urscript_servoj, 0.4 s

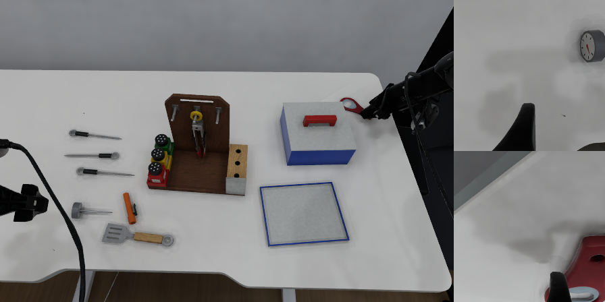R joints -17 156 -127 34 56 98, 558 -375 31, 32 37 -87, -75 67 1, 44. L joints 17 68 -24 -10 30 26, 216 348 158, 34 -1 -94, -1 -100 1, 80. Camera 9 -10 634, 56 1 -83, 2 -100 0
servoj([-0.2932, 2.7146, -2.2102, 0.5942, 0.9845, 1.7082]) # right
rq_move(144) # right
servoj([0.2938, 1.1865, -0.4273, -0.1810, 0.5307, 0.4529]) # left
rq_move(51) # left

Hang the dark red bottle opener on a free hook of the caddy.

servoj([-0.2734, 2.7655, -2.2532, 0.5990, 0.9598, 1.7213]) # right
rq_move(145) # right
